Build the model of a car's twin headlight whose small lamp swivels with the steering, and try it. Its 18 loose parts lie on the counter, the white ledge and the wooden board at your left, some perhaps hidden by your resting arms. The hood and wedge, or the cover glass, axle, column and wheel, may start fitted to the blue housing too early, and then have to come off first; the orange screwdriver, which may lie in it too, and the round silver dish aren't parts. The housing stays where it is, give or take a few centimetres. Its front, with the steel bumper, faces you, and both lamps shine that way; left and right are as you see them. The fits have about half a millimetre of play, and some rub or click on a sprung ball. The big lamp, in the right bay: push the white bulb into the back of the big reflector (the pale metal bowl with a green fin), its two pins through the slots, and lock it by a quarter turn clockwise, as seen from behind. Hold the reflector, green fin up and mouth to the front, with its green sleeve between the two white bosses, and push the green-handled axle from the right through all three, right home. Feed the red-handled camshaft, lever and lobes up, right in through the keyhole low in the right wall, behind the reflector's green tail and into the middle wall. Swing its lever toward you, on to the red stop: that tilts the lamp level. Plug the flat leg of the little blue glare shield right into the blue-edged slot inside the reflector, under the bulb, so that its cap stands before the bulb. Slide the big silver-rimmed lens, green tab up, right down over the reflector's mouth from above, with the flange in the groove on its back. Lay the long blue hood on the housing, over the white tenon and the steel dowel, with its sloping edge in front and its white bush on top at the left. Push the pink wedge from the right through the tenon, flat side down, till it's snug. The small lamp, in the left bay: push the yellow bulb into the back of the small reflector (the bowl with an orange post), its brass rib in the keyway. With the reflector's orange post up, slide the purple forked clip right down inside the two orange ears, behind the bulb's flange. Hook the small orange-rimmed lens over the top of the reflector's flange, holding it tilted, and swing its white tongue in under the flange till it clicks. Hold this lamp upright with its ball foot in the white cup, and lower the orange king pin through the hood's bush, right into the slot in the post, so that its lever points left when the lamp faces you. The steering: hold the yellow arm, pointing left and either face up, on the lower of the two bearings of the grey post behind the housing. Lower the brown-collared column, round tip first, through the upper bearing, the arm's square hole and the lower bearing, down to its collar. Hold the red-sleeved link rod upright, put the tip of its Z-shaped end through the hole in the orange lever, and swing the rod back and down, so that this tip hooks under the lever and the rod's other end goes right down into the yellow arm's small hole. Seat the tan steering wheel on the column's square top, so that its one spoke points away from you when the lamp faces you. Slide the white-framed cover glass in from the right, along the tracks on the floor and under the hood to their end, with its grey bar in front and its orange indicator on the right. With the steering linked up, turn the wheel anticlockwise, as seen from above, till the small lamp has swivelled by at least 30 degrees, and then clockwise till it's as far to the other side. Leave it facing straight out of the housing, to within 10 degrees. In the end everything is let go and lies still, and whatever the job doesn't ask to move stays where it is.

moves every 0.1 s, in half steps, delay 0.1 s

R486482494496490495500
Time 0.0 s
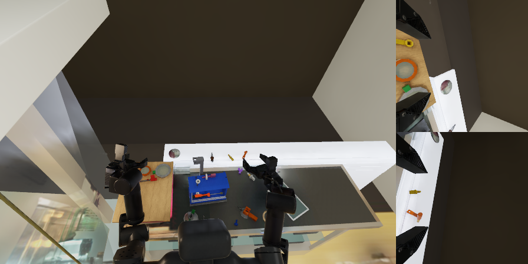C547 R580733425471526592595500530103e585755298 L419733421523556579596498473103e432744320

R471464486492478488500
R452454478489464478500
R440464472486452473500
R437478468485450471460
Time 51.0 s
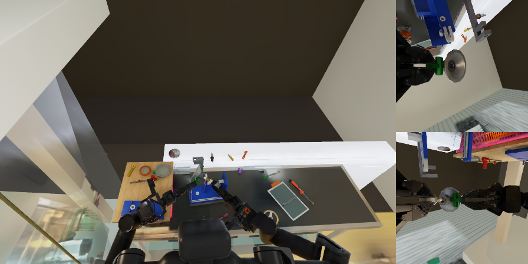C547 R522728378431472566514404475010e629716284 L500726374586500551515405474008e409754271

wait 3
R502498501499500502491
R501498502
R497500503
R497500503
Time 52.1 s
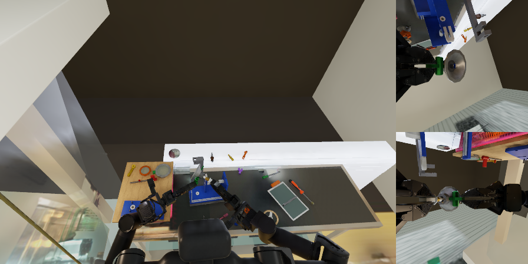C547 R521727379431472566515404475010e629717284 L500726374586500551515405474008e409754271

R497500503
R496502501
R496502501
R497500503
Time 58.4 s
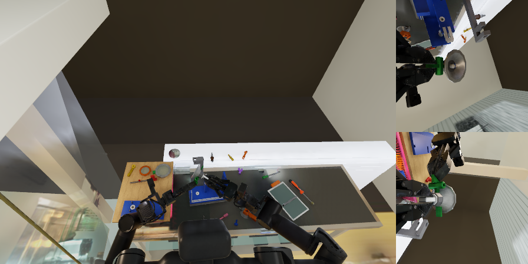C547 R513726383415497552552487585010e627720288 L499726374586500552515405474008e409754271

hold
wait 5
R500498500500500500514
R500498500500500500514
R500498500500500500512
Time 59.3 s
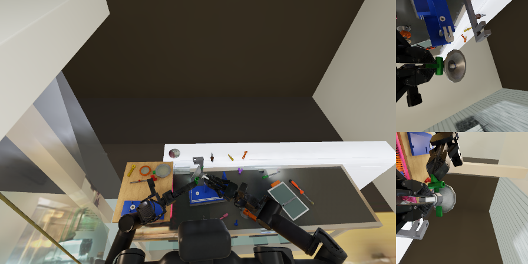C547 R513726383415496552552489585014e627720288 L500726373586500551515405474008e409754271

R498502499499500498505 L492500509
L494500508
L494500508
L495500506
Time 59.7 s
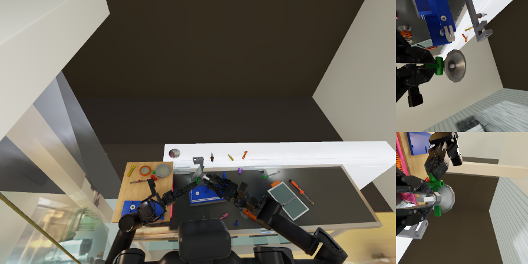C547 R513726383415497552552489584022e627720288 L500726373586499551515405474008e409754271

L497500503
R518504489
R535506477
R542510473
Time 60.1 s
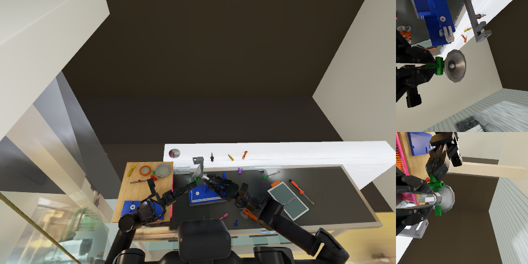C547 R515725382415496552552488584022e628717287 L500726374586500551515405474008e409754271

R542510471
R543514492496498487500
R548520513496496470500
R563518530497494453500
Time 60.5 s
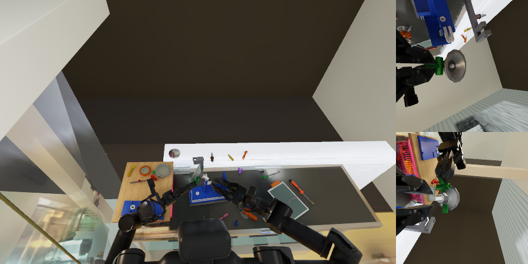C547 R524728378414503551550487585022e632704284 L500726374586500551515405474008e409754271

R578520540496494443500
R584518546495494441500
R584516546495494441500
R582514547498494442500
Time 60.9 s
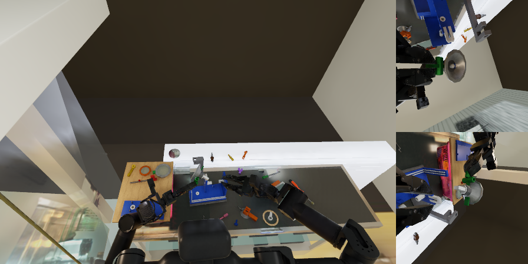C547 R539735385420541544536474590022e634690286 L500726374586500551515405474008e409754271

R578512548498492444500
R574514547497494447517
R569510551498494451517
R567520545498492449513
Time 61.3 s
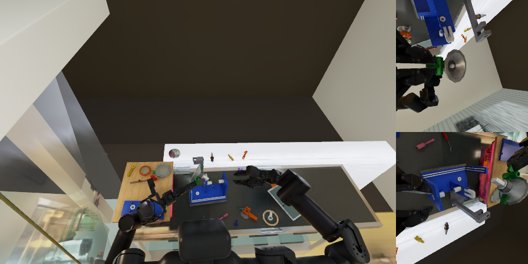C547 R557742392444574537517466593030e632700292 L500726374586500551515405474008e409754271

R567528545497492447505
R566538541495492447500
R566546539493492448500
R567552537493492448500
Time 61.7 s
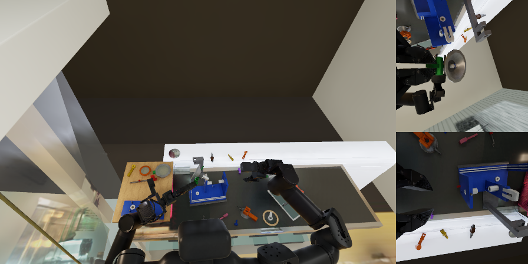C547 R573750401477592532497466594038e626705305 L500726374586500551515405474008e409754271

R567554537493492448500
R569560536493492446500
R568564534491492448500
R568568532491494448500
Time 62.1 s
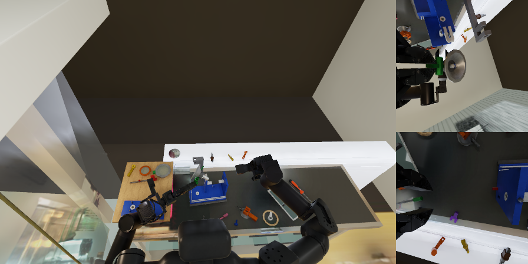C547 R589761409513595528480475595038e620708315 L500726374586500551515405474008e409754271

R570568532493494446500
R567572531491492446500
R567572531489492449500
R557562525492494457500
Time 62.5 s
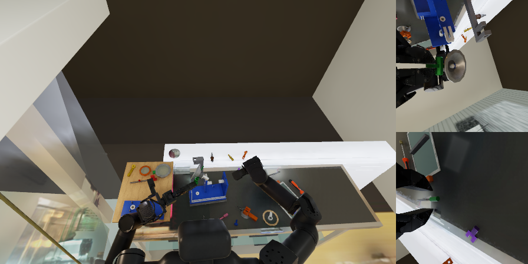C547 R604774416548584525468490594038e612711323 L500726374586500551515405474008e409754271

R545550520494496464500
R522528510497498482500
R503510503
hold
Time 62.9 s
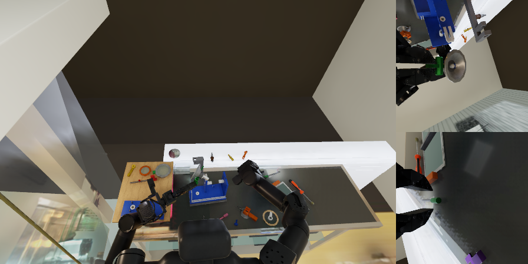C547 R612782419563574524464500593038e606715327 L500726374586500551515405474008e409754271

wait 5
R510514507
R520524511
R523526508
R513518502
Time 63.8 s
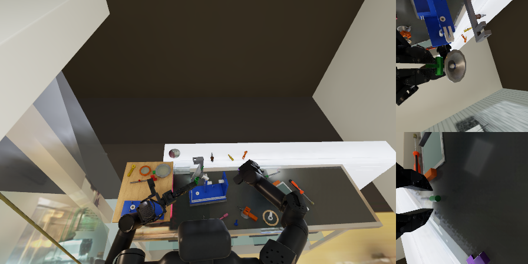C547 R614785421563574525464499593038e605715328 L500726374586500551515405474008e409754271

R510516499
R511516501
R513516501
R510516499
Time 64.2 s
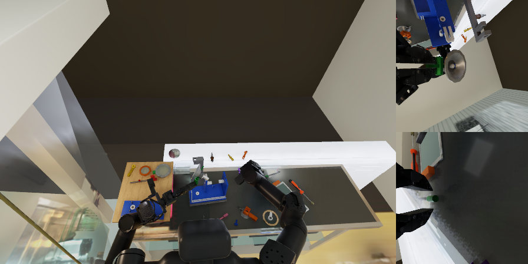C547 R617787422563574525464499593038e604716328 L500726374586500551515405474008e409754271

R506512498
R506512498
R506512500
R508512498
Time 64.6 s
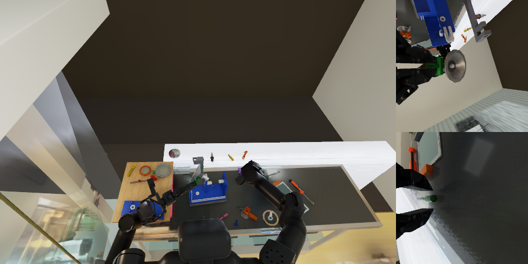C547 R618789423563574525464499593038e603716329 L500726374586500551515405474008e409754271

R504508499
R501506498
R499504498499500498461
R501504498499500498461
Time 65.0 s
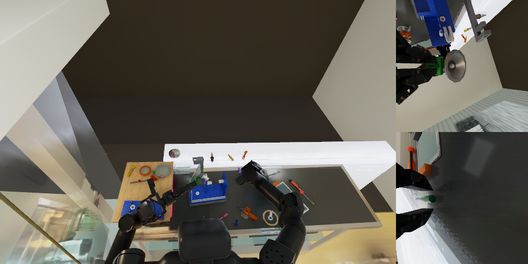C547 R619790423563574524464500593033e603717329 L500726374586500551515405474008e409754271

R501504498500502500472
R501504498500502500485
R501502498500500500485
R499502498500500500485
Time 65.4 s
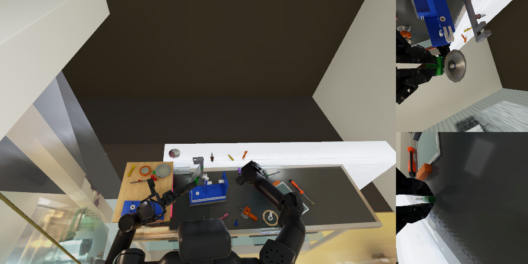C547 R619790423563573524465499594016e603716329 L500726374586500551515405474008e409754272

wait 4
R500480500 L509488502516502499493
R500456500 L518478505535504500493
R502438506 L527468507551512502493
R501432510 L533464505561516503493
R494444487500506515490 L533464507564520504493
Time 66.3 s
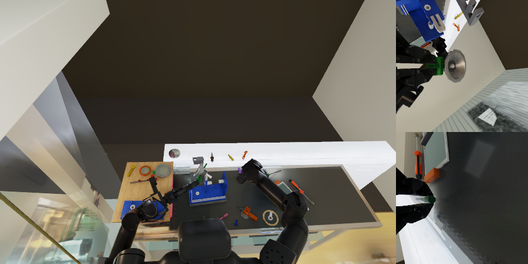C547 R619783422564574523465501594016e606714328 L503722375588486545514417446008e412755276

R490454465497512526490 L533468505562524507493
R490446445494520537490 L530474510562524511493
R484440430492526546490 L528478511562526513493
R485436427495528547490 L529486508561528516493
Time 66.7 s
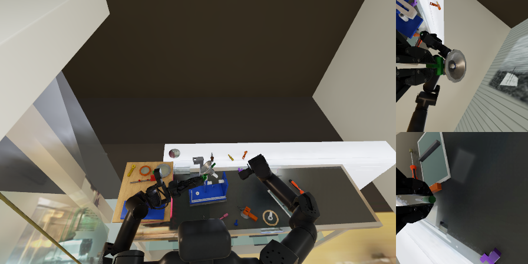C547 R615775412547587512476500597016e613709323 L509717375595477519506452413008e413753290

R485440425493530548490 L528490511559528518493e514468592
R485442425493534548490 L526494509558528521493e520464592
R484442430492536546490e543458448 L526494511558530521493
R482446432492536546490e539458449 L526502511557530525493
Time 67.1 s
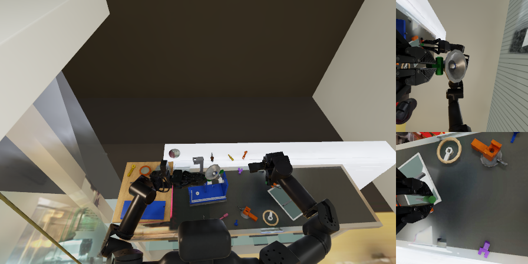C547 R610765395513599497499503600016e622703313 L514717375599489490489493401008e416747307

R487444439494538543490 L526506511558528527493
R486450444494542543490 L526508509556528529493
R483458447489542543490 L526512511554528530493
R482464453489544541490 L524516512553526533493
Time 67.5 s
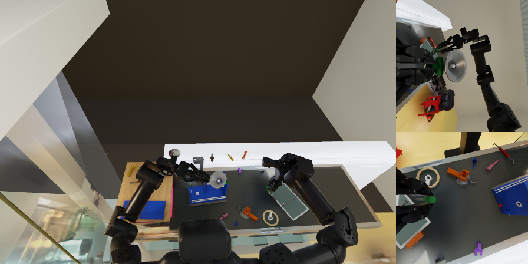C547 R605755381477597491525515596016e629696302 L518721376593518469465528411008e420736323

R483468461489546541490 L524520510554526534493
R484474467487546541490 L523522508554524536493
R485480475485546542490 L526524509553522539493
R486490487484548540490 L523528508552520541493
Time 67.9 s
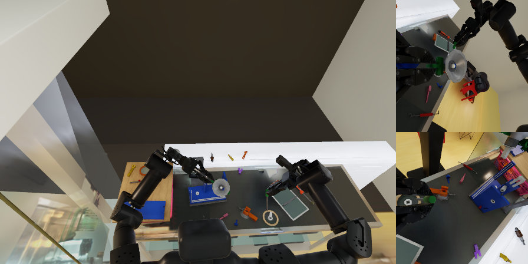C547 R599749373444583495546536581016e632692294 L522727378577555468440546435008e426725334

R484496496482548539490 L523530508552520541493e509426537
R483502507480546539490 L522532504552518541493e503424532
R484508515481546541490 L515536510555514545493
R482516526481546541490 L519536507554512543493
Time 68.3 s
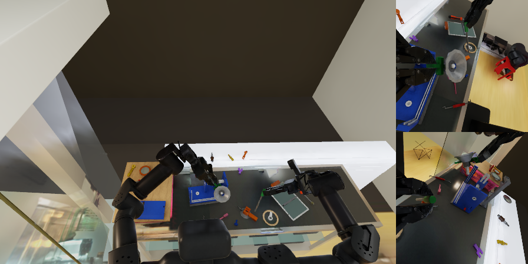C547 R593748373421561509554562557016e634691289 L526736379552584486419543461008e429712341

R486526531478546540490 L521536502552512543493
R481532541479544542490 L523538500553510545493e531438520
R478538548479542542490 L523540502553506545493e541432519
R476544555477538544490 L518540505555504545493
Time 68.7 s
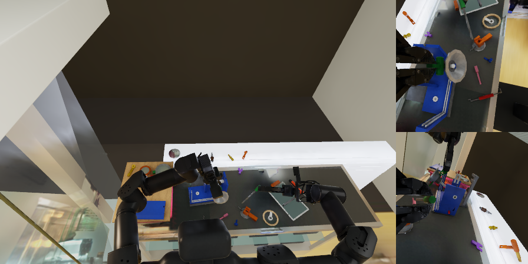C547 R588751381412536530545585529016e633695290 L529745381522596518405525480008e435703344

R476548561479536543490 L520542503555504545493
R472552568482536545490 L520538496544502537493e575458507
R472552570482534545490 L519530494536502529493e570456503
R475548559486528537490 L506522527523502516493
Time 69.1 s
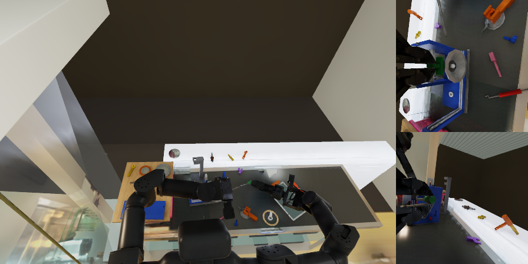C547 R582759395414512550518598507016e629707296 L532753381495586550401503485008e448696346

R481538551490522532490 L499528546507502504493
R491522527494510516490 L489528562
R496508507 L488530558
R504494505 L492520536e502494499
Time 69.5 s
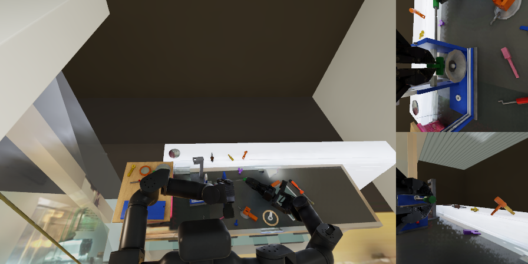C547 R579766402420501560500600499016e624718300 L532758390493583556401500487008e451694347

R501494504 L496508514e502492501
R501494504 L500496506
R501496502 L502496506
L502498506
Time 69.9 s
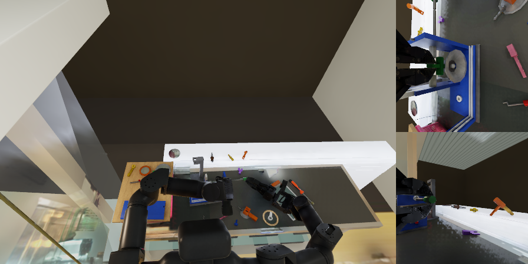C547 R579766403420501560500600500016e624718300 L531760392492583555401499487008e451693347

L502498506
L501498504
hold
hold
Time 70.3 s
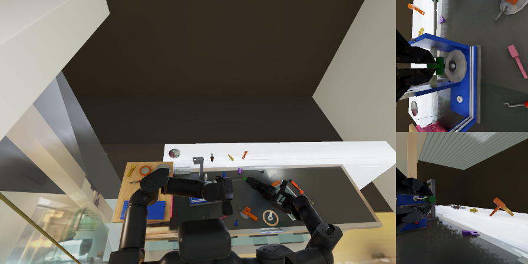C547 R579766403420500560500600500016e624718300 L531760393492583556401500486008e451693347

hold
L498500501
L496498499
L496498501
L497500503
L497500503
L497500505
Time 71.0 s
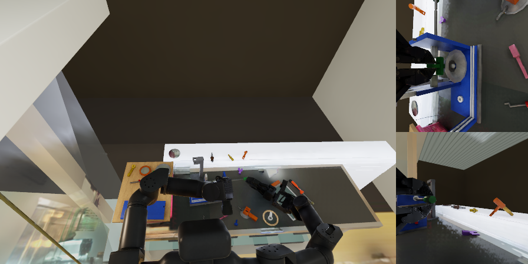C547 R579766403420501560500600500016e624717300 L531760393492583556401500486008e451693347

L498500507
L498500507
L497500505
L499500504
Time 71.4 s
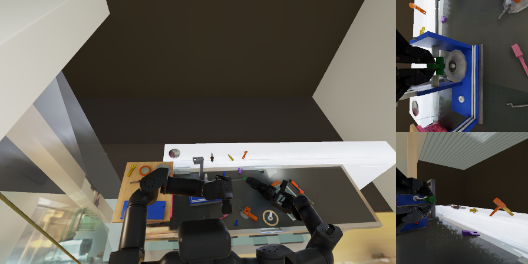C547 R579766403420501560500600500016e624717300 L530760394492582556401500486008e451693347

L499500504
L499500504
hold
L499500502
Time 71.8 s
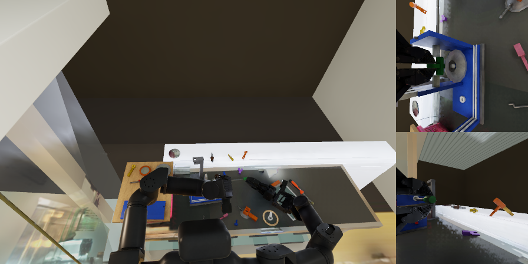C547 R579766403420501560500600500016e624717300 L530760395492582556401500486008e451693347

L500500506
L499500511
L498498513
L500498506
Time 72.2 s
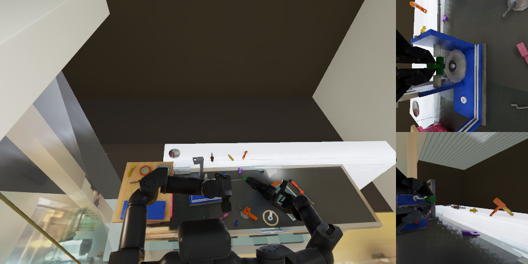C547 R579766403420501560500600500016e624717300 L530760397492583556401500486008e451693347

L500498506
L498500509
L500500508
L499498504
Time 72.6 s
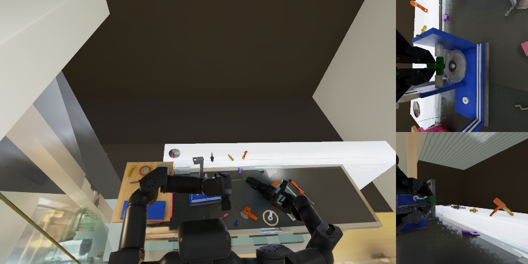C547 R579766403420501560500600500016e624717300 L529760399492582556401500486008e451692347

hold
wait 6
R500496500
R500494500
R500494500
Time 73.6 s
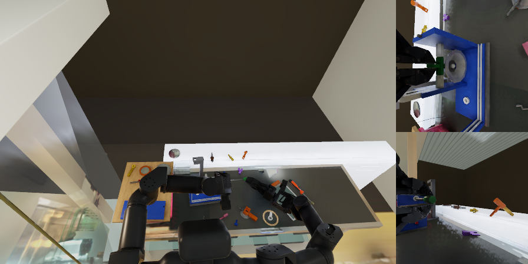C547 R579765403420501560501600500016e624717300 L529760399492583556401500486008e451692347

R498498499
R496500499
R496502499
R493502498
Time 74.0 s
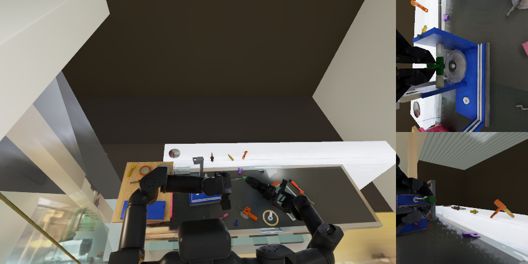C547 R578765403420501560501600500016e624717300 L529760399492583556401500486008e451692347

R489502497
R491502496
R495502497
R498502499
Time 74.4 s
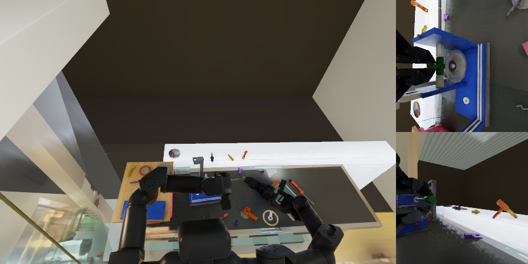C547 R576765403420500560501600500016e625717299 L529760399492583556401500486008e451692347

R496502499
R496502499
R496502499
R493502498
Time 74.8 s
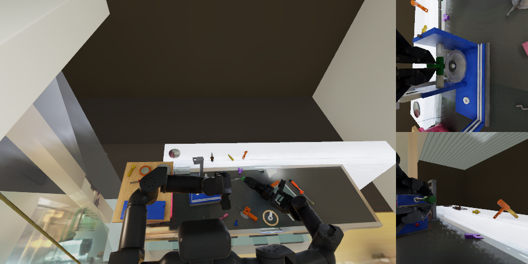C547 R576765403420501560501600500016e625717299 L529760399492583556401500486008e451692347

R489502497
R489502497
R491502498
R496502499
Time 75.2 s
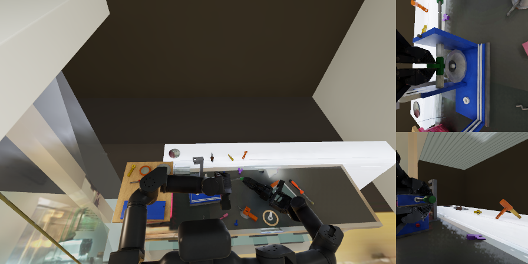C547 R574765402420501560501600500016e625717298 L529760399492583556401500486008e451692347

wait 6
R498500501
R496500499
R496500499
R496500499
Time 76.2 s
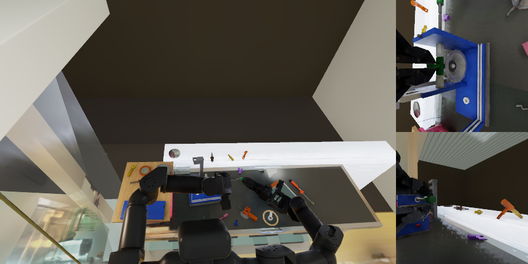C547 R573765402420500560500600500016e625717298 L529760399492583556401500486008e451692347

R492500500
R487500499
R487500498
R487500498
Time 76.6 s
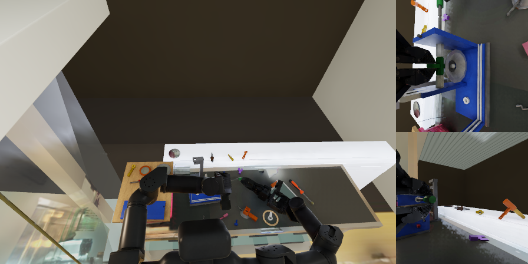C547 R571765402420500560500600500016e625717297 L529760399492583556401500486008e451692347

R487500498
R487500498
R485500498
R485500498
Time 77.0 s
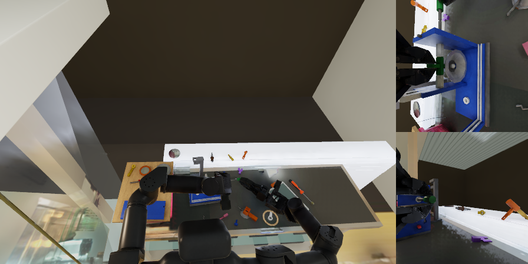C547 R569765402420501560501600500016e626717297 L529760399492583556401500486008e451692347

R489500499
R495500497
R496500499
R493500498
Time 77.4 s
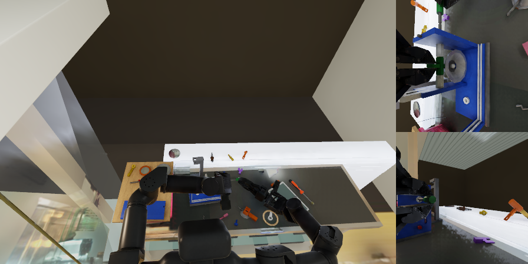C547 R567765401420501560501600500016e626717296 L529760399492583556401500486008e451692347

R493500498
R496500499
R496500499
R489500497
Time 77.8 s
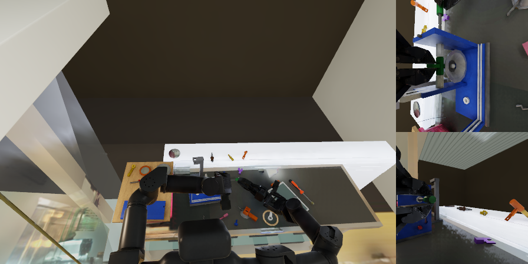C547 R566765401420501560501600500016e626717296 L529760399492583556401500486008e451692347

R484500496
R484500496
R480502495
R480502495
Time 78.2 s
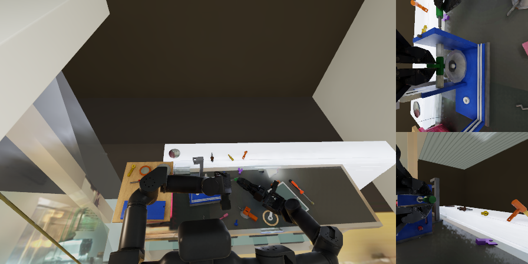C547 R564765401421501561501600500016e626716295 L529760399492583556401500486008e451692347

R482502495
R482500495
R480500495
R482500497
